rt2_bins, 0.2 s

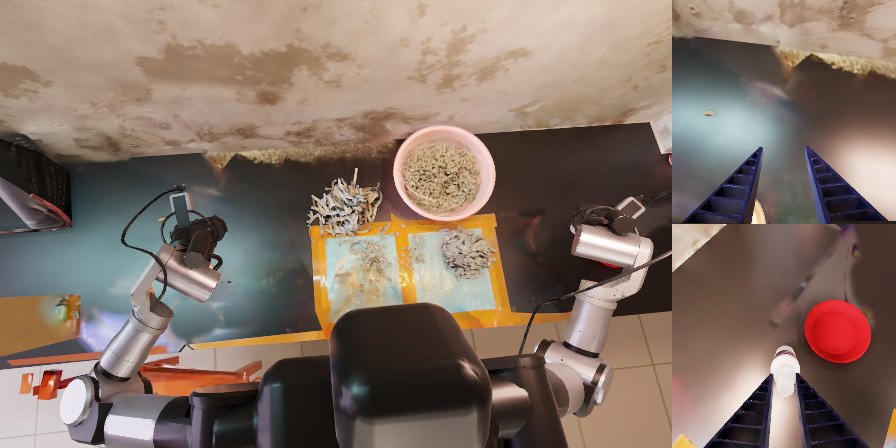R 308 -651 144, 34 -51 -79, -82 -58 2, 24. L 421 340 187, 63 9 -77, 13 -99 -1, 44. Camera 141 39 1121, 24 -3 -97, -10 -99 0

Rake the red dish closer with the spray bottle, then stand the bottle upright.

0 165 140 127 157 146 147 255 128 128 128 128 128 128 147
